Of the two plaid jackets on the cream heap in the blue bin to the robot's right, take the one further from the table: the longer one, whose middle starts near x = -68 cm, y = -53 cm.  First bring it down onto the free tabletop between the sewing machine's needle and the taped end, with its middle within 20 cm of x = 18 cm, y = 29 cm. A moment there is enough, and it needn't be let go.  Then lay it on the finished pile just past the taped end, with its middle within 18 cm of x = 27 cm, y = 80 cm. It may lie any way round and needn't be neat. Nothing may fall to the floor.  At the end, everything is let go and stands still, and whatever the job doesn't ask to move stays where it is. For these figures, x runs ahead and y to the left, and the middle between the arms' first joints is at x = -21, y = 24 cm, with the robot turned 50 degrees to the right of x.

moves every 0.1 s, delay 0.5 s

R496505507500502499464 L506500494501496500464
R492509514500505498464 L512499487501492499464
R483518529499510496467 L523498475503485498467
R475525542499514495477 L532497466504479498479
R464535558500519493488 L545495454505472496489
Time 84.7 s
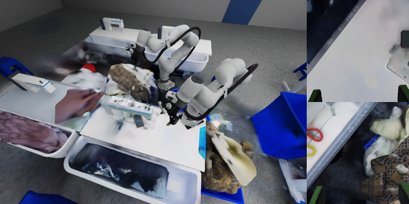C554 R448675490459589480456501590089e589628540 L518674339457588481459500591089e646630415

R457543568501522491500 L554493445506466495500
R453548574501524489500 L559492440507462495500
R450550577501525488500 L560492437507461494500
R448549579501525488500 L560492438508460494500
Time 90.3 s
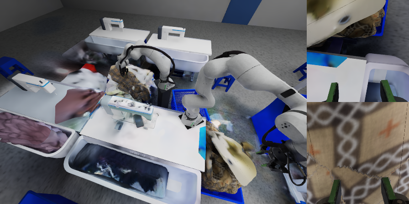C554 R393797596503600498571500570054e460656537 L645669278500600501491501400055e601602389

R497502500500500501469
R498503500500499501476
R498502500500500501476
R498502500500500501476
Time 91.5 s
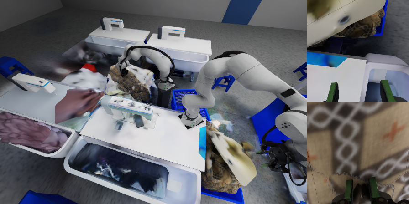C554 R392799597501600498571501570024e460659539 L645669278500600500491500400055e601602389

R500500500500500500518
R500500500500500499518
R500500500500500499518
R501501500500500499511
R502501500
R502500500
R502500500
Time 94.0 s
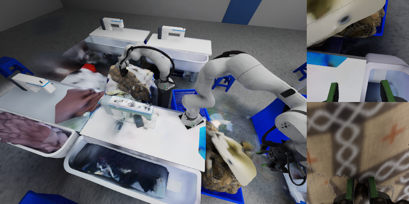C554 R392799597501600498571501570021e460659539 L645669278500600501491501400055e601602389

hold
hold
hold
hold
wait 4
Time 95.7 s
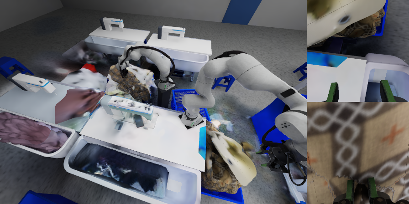C554 R391799598498600503571499570021e460658537 L645669278500600501491501400055e601602389

R505439496500500504490
R506424496496500499490
R507412496492500495490
R509404494489500491490
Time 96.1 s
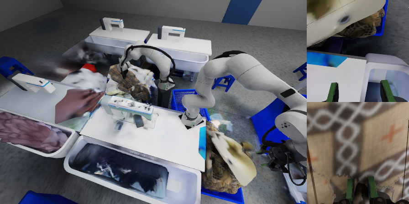C554 R390793599489598514571498570021e461652534 L645669278500600501491501400055e601602389

R509401494488501490490
R508401495489501491490
R507403495490501491490
R506406496493500494490
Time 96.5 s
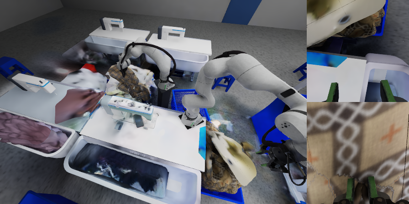C554 R389778599489598514571498571021e465643531 L645669278500600501491501400055e601602389

R505407496495500496490
R508408491496500498490
R511408486497500498490
R516419479497496499490
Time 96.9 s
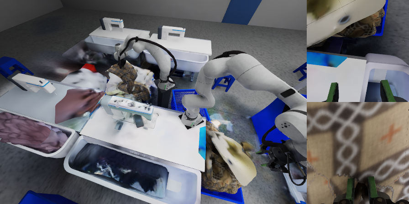C554 R390751598498600504571499570021e473631529 L645669278500600501491501400055e601602389

R520430473497491499490
R524443469497485499490
R528452465497480499490
R534452459497476499490
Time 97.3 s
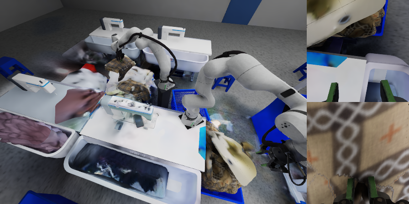C554 R391723597500600502571498571021e483621528 L645669278500600501491501400055e601602389

R538448454497474499490
R541443449496472500490
R543440446496472500490
R544440445496472500490
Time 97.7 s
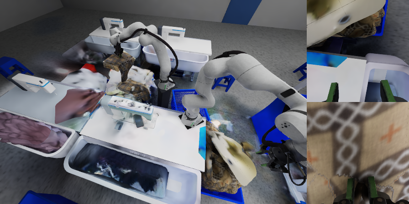C554 R393709591501600503563497578021e492614526 L645669278500600501491501400055e601602389

R545441446496472500490
R545443447496472500490
R545444449496472500490
R544444450497471500490
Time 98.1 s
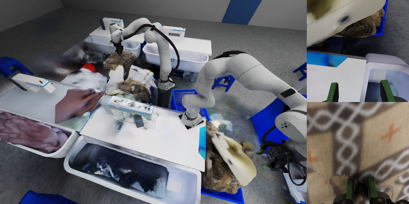C554 R402694578502600504539496592021e507607523 L645669278500600501491501400055e601602389

R543445451497471500490
R543445451498471500490
R543445452498472500490
R543446453498472499490
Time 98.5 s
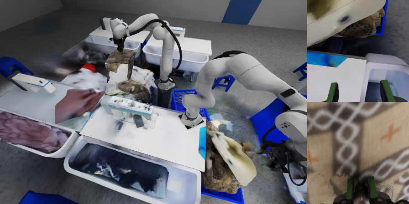C554 R411678563501600502514497599021e524603523 L645669278500600501491501400055e601602389

R542446454498472499490
R538451460499474499490
R534454465499476499490
R527462474499480499490
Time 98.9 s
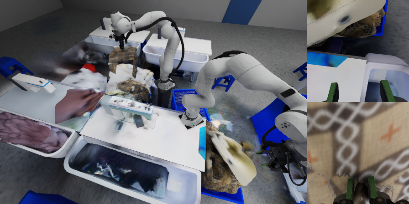C554 R419665550500600502491498600021e536602524 L645669278500600501491501400055e601602389

R523468481499484499490
R516478490499489499490
R512485495499492499490
R509489498500494498490
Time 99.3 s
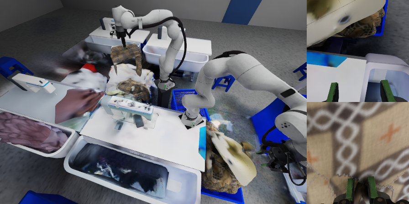C554 R428652537500600501468499595021e545603525 L645669278500600501491501400055e601602389

R509490499500495498490
R509490499500496498490
R508490499499496498490
R506491499499496499490
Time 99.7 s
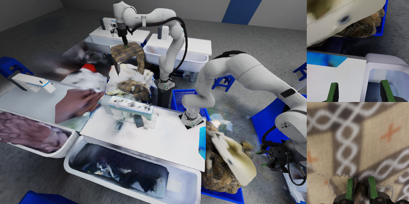C554 R432646532499600501459499591021e549604526 L645669278500600501491501400055e601602389

R504493499
R502496499
R501499498
hold
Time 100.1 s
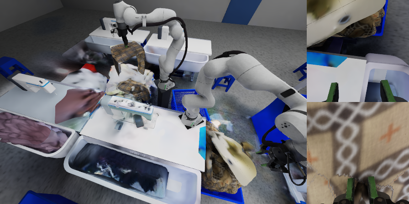C554 R433645532500600502457499590021e549604526 L645669278500600501491501400055e601602389

R500501498
hold
hold
hold
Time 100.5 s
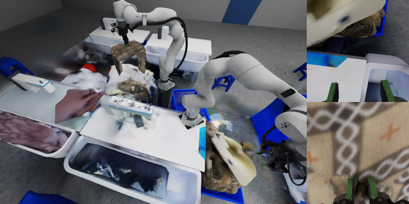C554 R434643532501600501455499589021e549604526 L645669278500600501491501400055e601602389

hold
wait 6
R500501501500501500485
R500501501500501500495
hold
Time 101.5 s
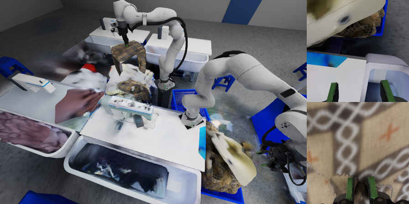C554 R434643532501600501454500589021e549604526 L645669278500600501491501400055e601602389

hold
hold
hold
hold
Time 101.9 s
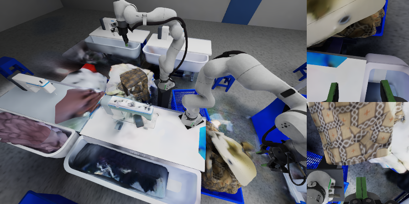C554 R434643532500600501454500589000e549604526 L645669278500600501491501400055e601602389

hold
hold
hold
hold
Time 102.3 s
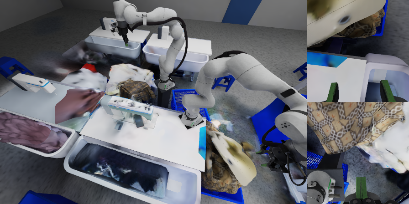C554 R434643532500600501455500589000e549604526 L645669278500600501491501400055e601602389

hold
hold
hold
hold
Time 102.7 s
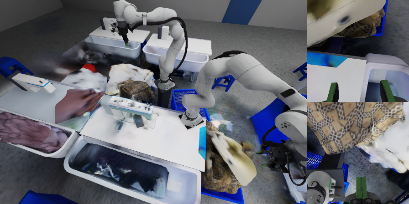C554 R434643532501600501455500589000e549604526 L645669278500600501491501400055e601602389

hold
hold
hold
hold
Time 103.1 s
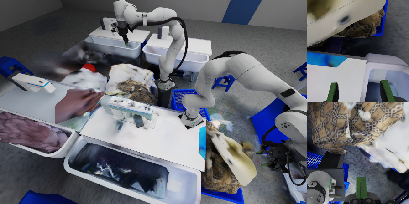C554 R434644532501600501455500589000e549604526 L645669278500600501491501400055e601602389

hold
hold
hold
hold
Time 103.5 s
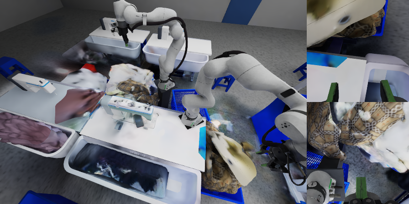C554 R434644532501600501455500589000e549604526 L645669278500600501491501400055e601602389

R499505497500496500540
R498510494500492500540
R496519489500484500540
R495526483500478500540
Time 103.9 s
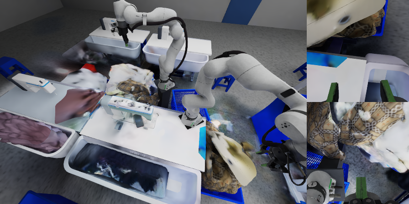C554 R434644532501600501455500589000e549604526 L645669278500600501491501400055e601602389

R494535477500470500540
R494542473500464501540
R495546472499460501540
R496547473499458501538
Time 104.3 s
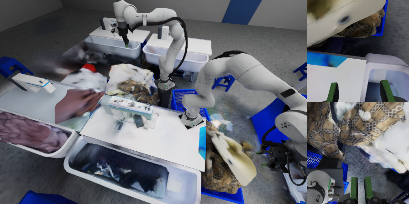C554 R433646531501600501451500587022e549604526 L645669278500600501491501400055e601602389

R496547474499458501528
R496547475500457501518
R496547476500457501509
R496548477501457501500
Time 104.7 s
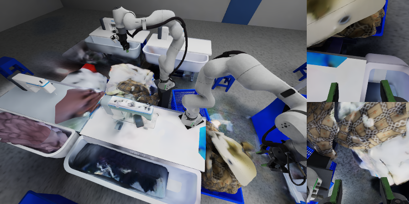C554 R430658524502600501427501568061e549604527 L645669278500600501491501400055e601602389

R495549479501457501500
R494550481501457501500
R494551482501457501500
R494552483501457501500
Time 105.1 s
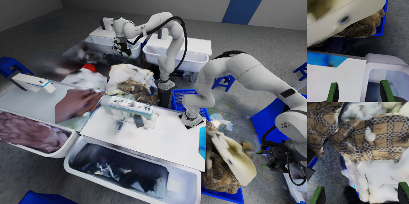C554 R428672515502600499406502533089e547604529 L645669278500600501491501400055e601602389

R495558482497458497500
R495564481494459493500
R495569481491461490500
R495573480489462488500
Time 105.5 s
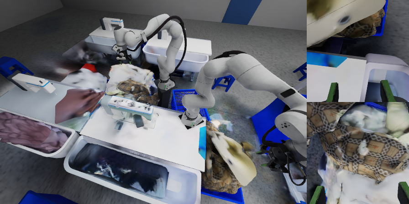C554 R427687508502600498400502492090e544604530 L645669278500600501491501400055e601602389

R495574482489462488500
R494575484489462488500
R493575486489461488500
R491575487490461488500
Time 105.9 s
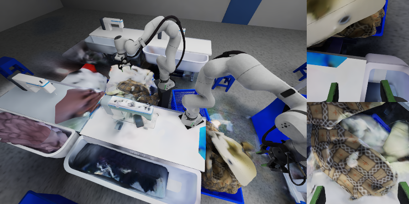C554 R428708501510599492414505450090e533603527 L645669278500600501491501400055e601602389

R490569489491464489500
R491562490493467489500
R493548491494473490500
R494535492494479491500
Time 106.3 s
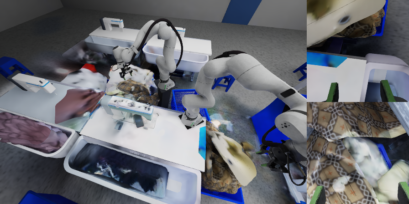C554 R430730496527595484438505422090e515605515 L645669278500600501491501400055e601602389

R495517496494486494500
R495503501496491497500
R496495501498493498500
R498493500500494498500
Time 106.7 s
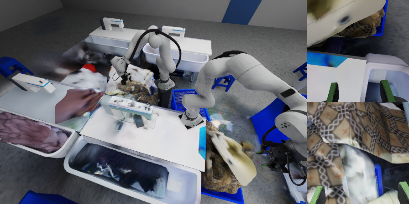C554 R429747494538592488461504408090e499610504 L645669278500600501491501400055e601602389

R500493499501494498500
R502494499501494498500
R501496500500496499500
R501497501
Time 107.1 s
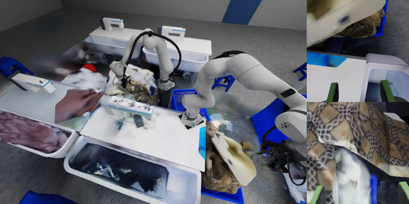C554 R428753493542590486468500405090e491615506 L645669278500600501491501400055e601602389

R500499502
R500499502
hold
hold
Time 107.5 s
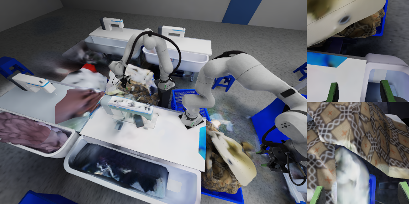C554 R428752492543589488472501404090e490615506 L645669278500600501491501400055e601602389

hold
hold
hold
hold
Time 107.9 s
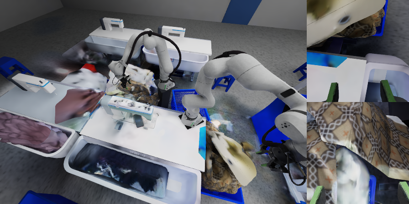C554 R428752493544589488473501404090e490615507 L645669278500600501491501400055e601602389

R501506499498499499500
R502511499496498498500
R502522500493497496500
R502532502490497494500
R500543501486496493500
R499551498483496492500
R496545495485497494500
R495548491484497493500
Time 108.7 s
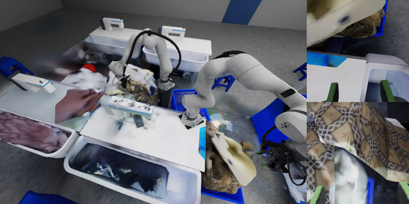C554 R429753492546588487475498403090e488616512 L645669278500600501491501400055e601602389

R496549488483495493500e465572567
R498542487485495493500e472566558
R499544487483496492500
R500546488481496490500
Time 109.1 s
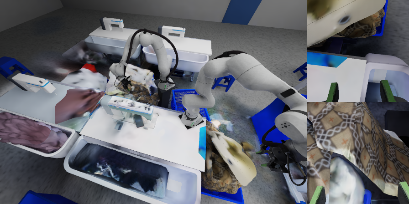C554 R431763494553582479480488403090e480625528 L645669278500600501491501400055e601602389

R501549486482495490500e484600553
R501553484482496491500
R501556480487499493500
R502557478491501495500
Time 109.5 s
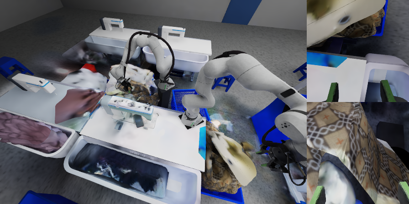C554 R432776494560574471486474405090e472644548 L645669278500600501491501400055e601602389

R503552477495500496500e492568505
R504545479498499497500e495559502
R504537480
R504525483
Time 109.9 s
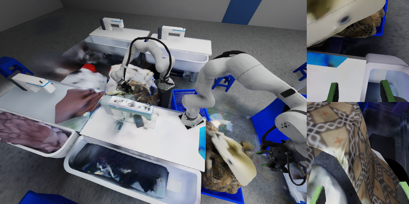C554 R432789494566566463487462408090e468665559 L645669278500600501491501400055e601602389

R504521485
R504518486e502531501
R505517486e502530501
R506517485
